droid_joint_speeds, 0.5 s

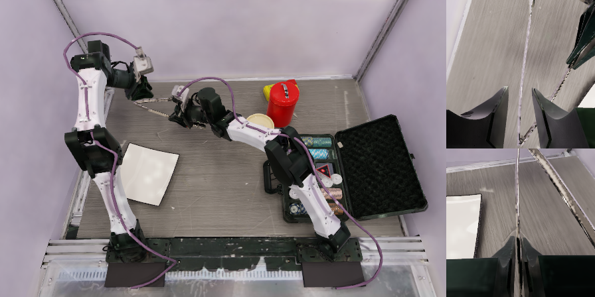R joints 43 138 109 15 -29 -11, 436 210 159, 28 94 -20, 96 -28 7, 5. L joints 9 127 135 -78 51 77, 490 276 240, 34 -73 -59, -94 -30 -17, 25. Camera -167 5 971, 50 2 -87, 0 -100 -3

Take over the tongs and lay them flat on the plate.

[0.27, 0.08, 0.19, -0.34, 0.13, -0.02, 1.00, 0.26, -0.13, -0.11, 0.05, -0.09, -0.23, 0.71]
